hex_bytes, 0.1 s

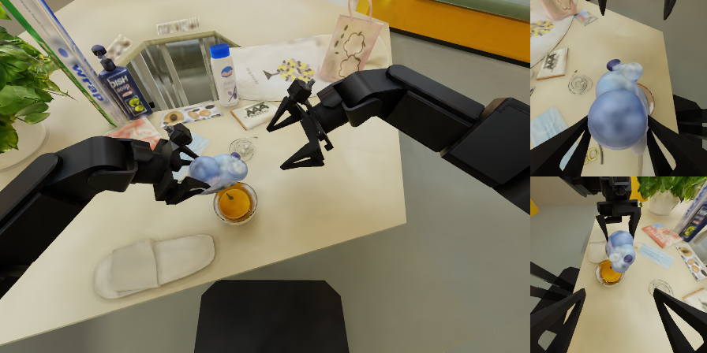R 27 344 274, -81 54 -22, -26 0 97, 98. L -135 391 234, 67 69 28, 38 1 -92, 68. Base. Camera 549, 0 86 50, 100 0 0

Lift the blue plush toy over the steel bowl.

7FA80180180080080000287D82686F7A27F484163E8008007FA
